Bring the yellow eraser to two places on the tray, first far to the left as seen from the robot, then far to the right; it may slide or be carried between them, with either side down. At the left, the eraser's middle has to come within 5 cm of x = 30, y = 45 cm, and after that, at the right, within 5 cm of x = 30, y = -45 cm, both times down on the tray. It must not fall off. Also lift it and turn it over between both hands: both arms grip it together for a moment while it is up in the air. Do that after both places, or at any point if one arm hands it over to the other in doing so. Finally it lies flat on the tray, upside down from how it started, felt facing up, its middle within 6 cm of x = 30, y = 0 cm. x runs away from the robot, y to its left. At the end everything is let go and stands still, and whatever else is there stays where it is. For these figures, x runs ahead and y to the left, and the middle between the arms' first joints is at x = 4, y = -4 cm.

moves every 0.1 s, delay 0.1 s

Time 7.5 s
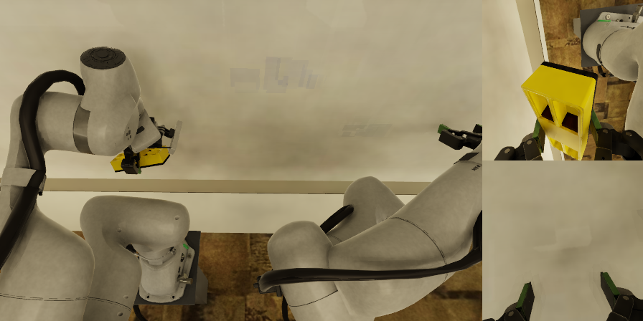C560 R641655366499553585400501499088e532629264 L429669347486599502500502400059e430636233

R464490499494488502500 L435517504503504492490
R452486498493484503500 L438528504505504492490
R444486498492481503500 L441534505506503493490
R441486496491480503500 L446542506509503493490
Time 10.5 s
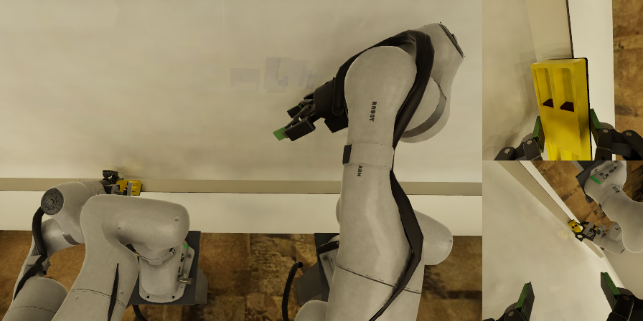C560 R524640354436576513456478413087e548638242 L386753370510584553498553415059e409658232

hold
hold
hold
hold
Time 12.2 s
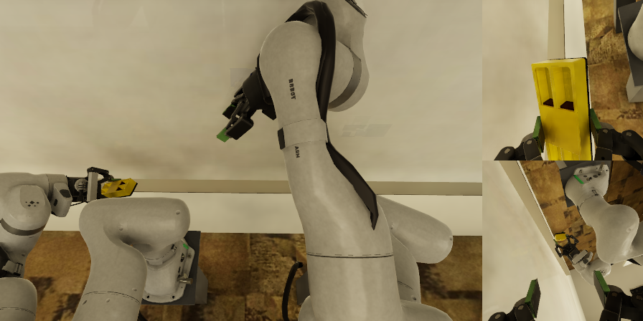C560 R488637351440580494488483402073e549628248 L401722353564570532510533406059e417649231

R453512503502503503500e496508497 L535447499495502481490
R455515504502505503500e495511496 L537449502495501482490
R455518504502507504500 L538450507495501483490
R456520504503509504500 L539451509495500483490
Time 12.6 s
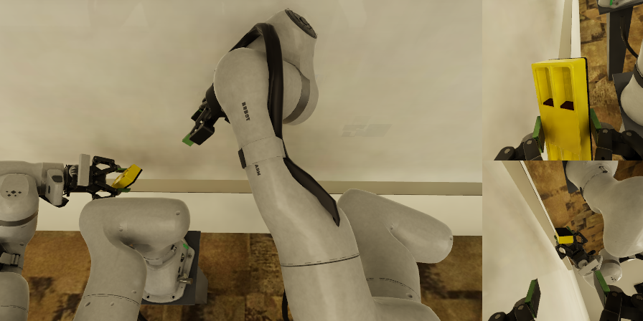C560 R468643352437577498484484403073e546631248 L417701352582552524515520403059e416649231

R459525504504511504500 L536458511496499484490
R460526504504512503500 L532464511496499487490
R466526503503509503500 L526472510497499490490
R470525502502506502500 L521476510498499492490
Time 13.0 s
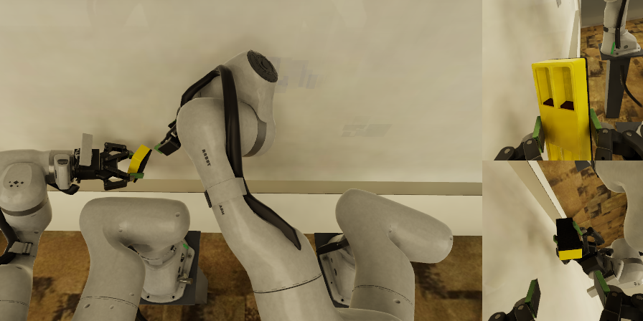C560 R451654354434574511471488405073e542642245 L431685355592534520518509402059e414651232

R477521504501504501500 L513484507499499494490
R480518504 L509488505500499497490e501496501
R484514504e498499502 L504493503e503493501
R488511503e500496502 L502497502
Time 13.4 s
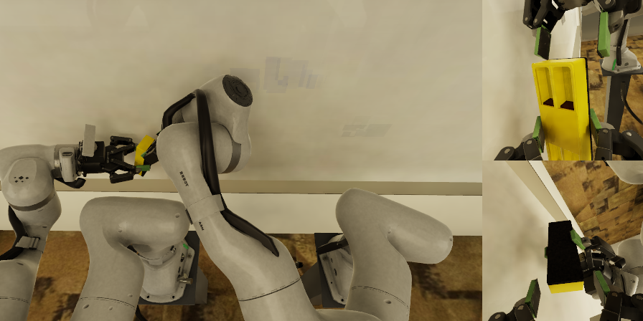C560 R441663355434574515466489406073e539648245 L437679358594528520519505402059e413651232

R491507501
R493506501 L500498501
R495505501 L501498501
R496502501
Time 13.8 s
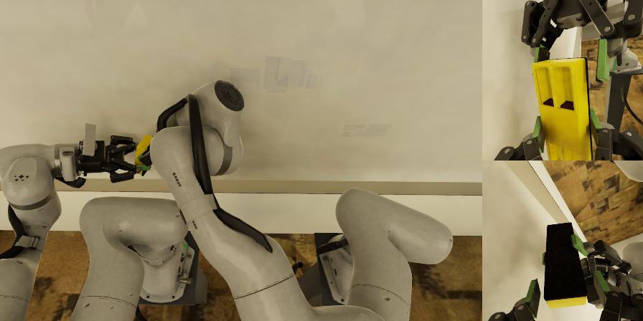C560 R438667356434574514466488407073e538647246 L437679358594528520519505402059e413649232

R498500500501501501462
R499500500501501501462
R500501500501501500464e503497498
R501499499501500500475e504496498
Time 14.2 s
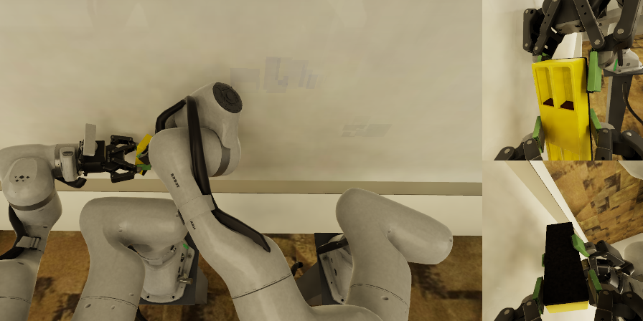C560 R437667357434573515466489407055e538647246 L437679358594528521520506402059e414649232

R500499497500500500484
R500499497500500500484
R500499497500500500484
R500500497
R500500498
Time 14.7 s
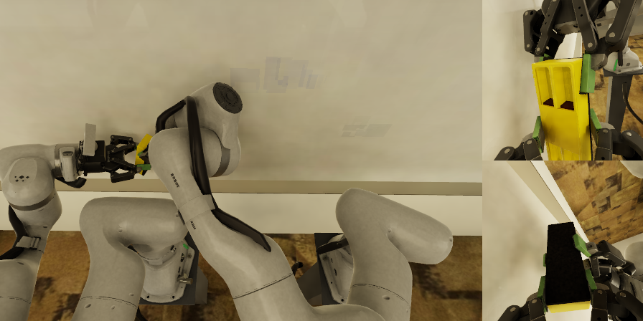C560 R437667357434573516466489407050e538646246 L437678358594528520520506402059e414650232

R500500498
hold
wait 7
L499500501500500500528
L498500501500500500528
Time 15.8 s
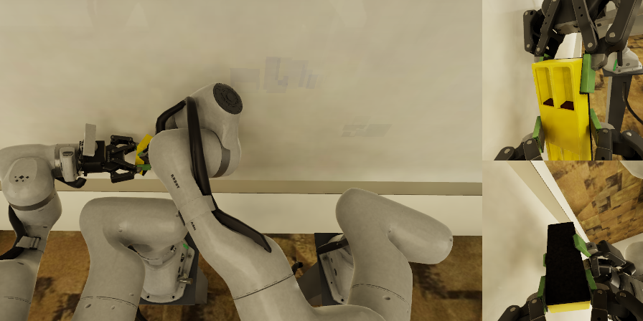C560 R437667357434573516466489407050e539646245 L437678358594528520520506402059e414650232

R503496498 L494499500500500500528
R509492500 L490498499500500500519
R520487501500500499490 L483496495500501499510
R528485498500500497490 L478494493
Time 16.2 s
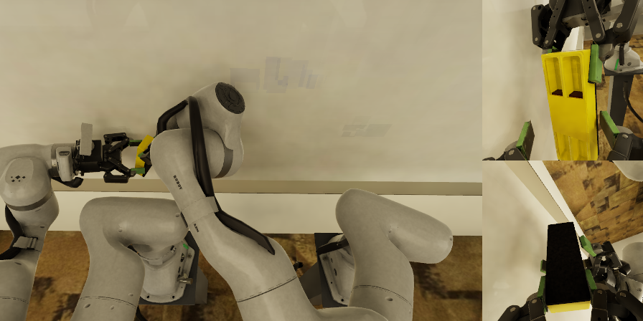C560 R439665355434573515466489407050e540646244 L434678358594527521521506402087e413650232

R541497495499500492490 L469492491
R549511494497501488490 L465491491
R557522494496501484490 L470492491
R561524495497500483490 L476494493
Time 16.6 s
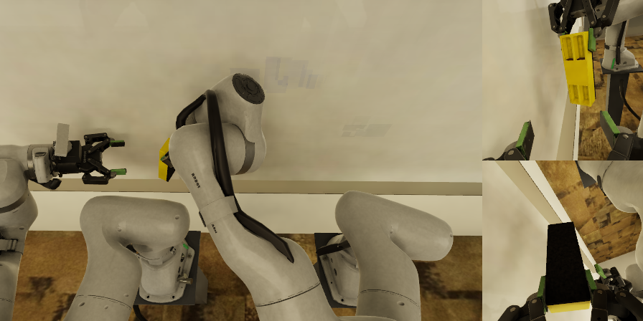C560 R457667352444582512465490407050e546644241 L422674355594527521521506402087e410649233

R563525495497499482490 L485497495
R563526496496498482490 L489498495
R563525498496498481490e505495499 L496500496
R562524500496497481490 L499501497
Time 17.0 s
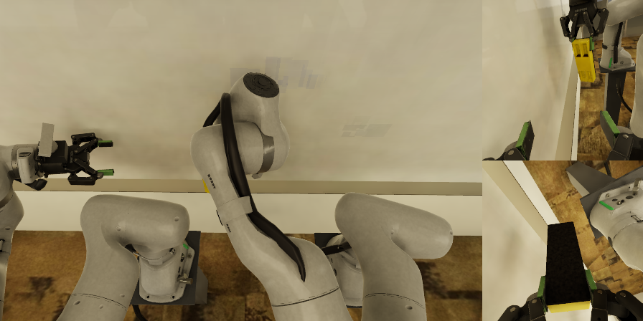C560 R483678348468595505466493406050e550643239 L416672354594527521520506402087e407649235

R562525500496496481490 L500501498
R562525501496496480490 L500501498
R562527504497495480490 L500501498
R560528506497494480490
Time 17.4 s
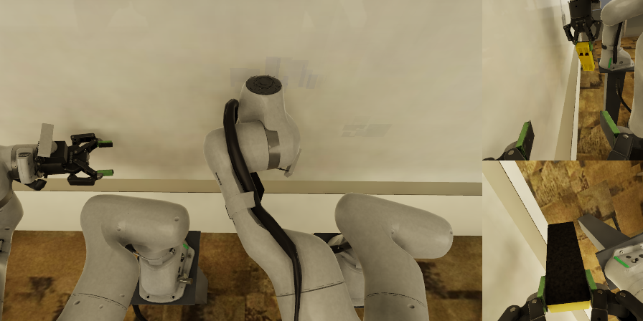C560 R510689347497600497470496405050e550642239 L416672354594527521520506402087e407649235

R560529508497494479490
R560529509497493479490
R558531511498492479490
R559533511498492479490
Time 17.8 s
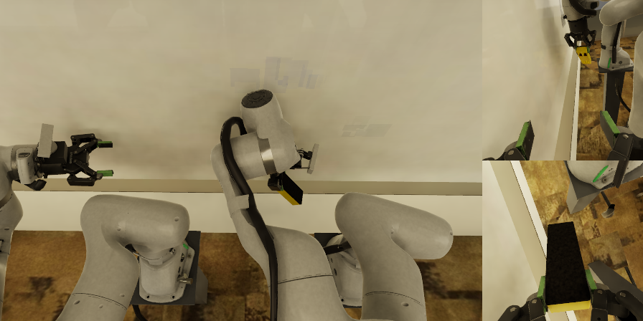C560 R535702348529595492480498402050e547644240 L416672353594527520519506402087e407648235

R557534511499491478490
R557534512500490478490
R556535512501489479490
R556536511501489480490e503517493
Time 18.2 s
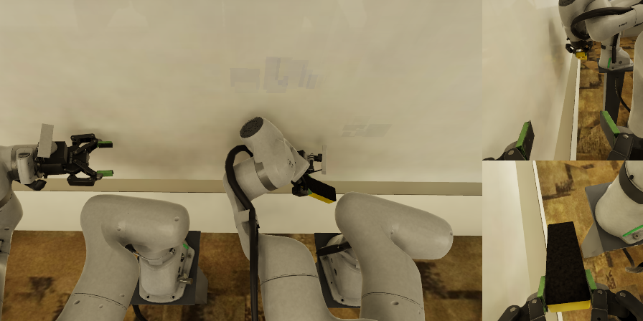C560 R560717352559581496495499400050e546651239 L416673353594527520519506402087e407648235

R555536511502488480490e506517492
R555536512503488480490
R551533513505489484490
R548529512505491488490
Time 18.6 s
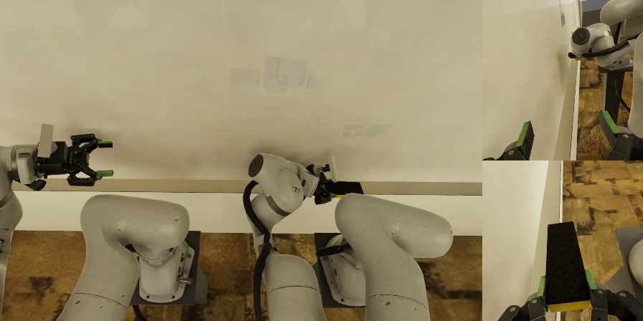C560 R583731355580560510512500401050e548658235 L416673353594527520519506402087e407648235

R539524511504493492490
R532524509503495495490
R521524507502498498490
R517522506
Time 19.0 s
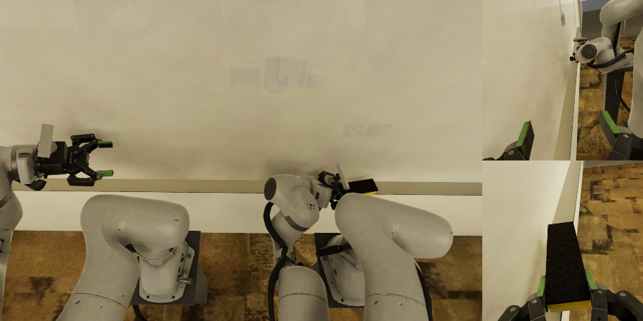C560 R598741359584549521523503403050e549664234 L416673353594527520519506402087e407648235

R510518505
R508514505
R505510503e496511502
R503509502e498509501
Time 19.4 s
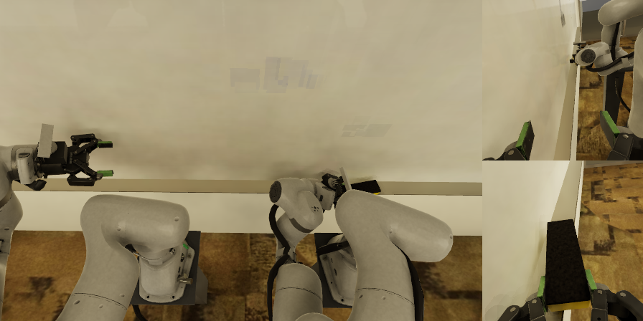C560 R602748360585549521523503403050e544667237 L416673353594527520519506402087e407648235

R501505502
R501502501
hold
hold
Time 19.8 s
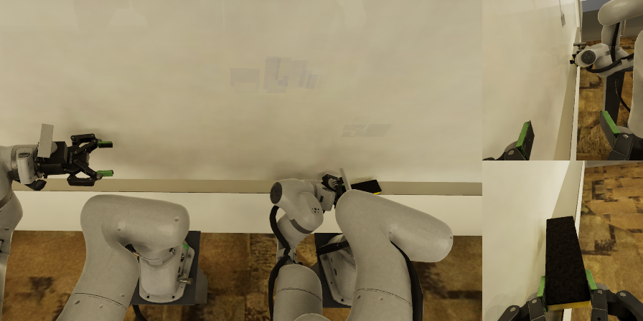C560 R603749360585549522523504403050e544669237 L416673353594527520519506402087e407648235

hold
hold
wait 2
R492500501500499501490
R485499500499498503490
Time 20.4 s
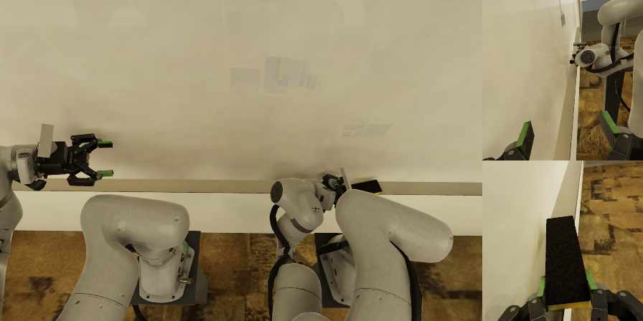C560 R603749360584549521522504403050e543669237 L416673353594527520519506402087e407648235

R473499499498498505490
R467499497498499507490
R455500497498499510490
R449500497497499512490
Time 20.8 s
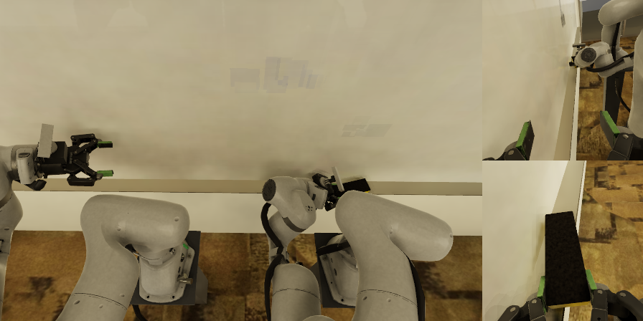C560 R590750361579558523525504403051e545665237 L416673353594527520519506402087e407648235

R445500497497499513490
R445500498498500514490
R446500499499500514490
R446501498499500514490
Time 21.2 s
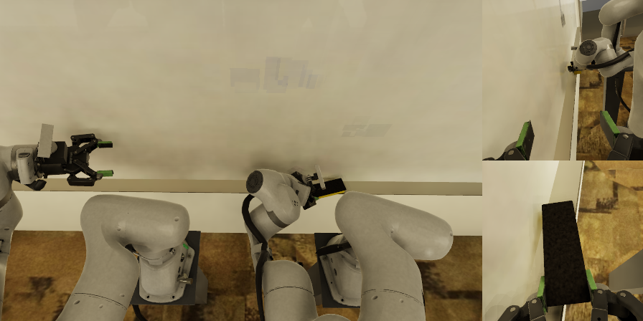C560 R566750361564573522526507404051e545659237 L416673353594527520519506402087e407648235

R447501498499499514490
R446501498499499514490
R446501499500500514490
R446501501501500514490
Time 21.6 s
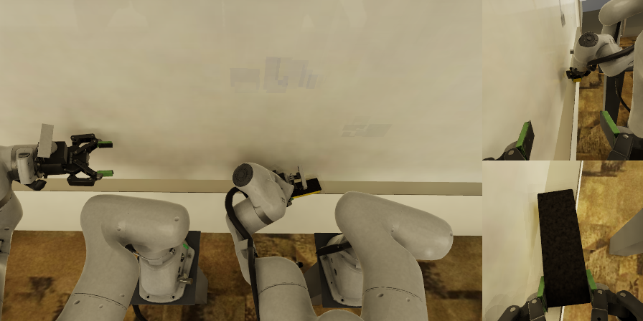C560 R543750361547585523525512404051e544654239 L416673353594527520519506402087e407648235

R446501503503500514490
R446501503504501515490
R452502502503501513490
R458501502503501511490
